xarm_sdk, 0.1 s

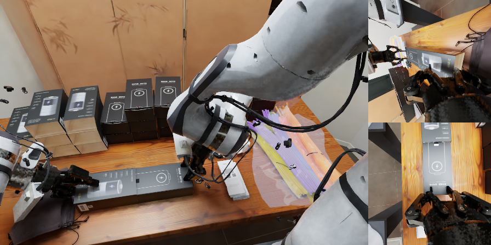R 308 -76 66, 0 38 -93, 100 1 1, 50. L 301 222 61, 2 -74 -67, -2 67 -74, 55. Camera -117 6 720, 70 -12 -70, -17 -99 0
right.set_servo_cartesian([308.1, -76.5, 66.4, 179.6, -22.2, 90.5])
right.set_gripper_position(481)
left.set_servo_cartesian([301.5, 222.0, 60.7, -131.9, -0.3, -178.5])
left.set_gripper_position(532)

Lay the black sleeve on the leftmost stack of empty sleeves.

right.set_servo_cartesian([305.1, -80.8, 61.6, 179.9, -21.7, 90.5])
right.set_gripper_position(483)
left.set_servo_cartesian([302.0, 221.7, 73.2, -126.5, -0.4, -178.6])
left.set_gripper_position(509)
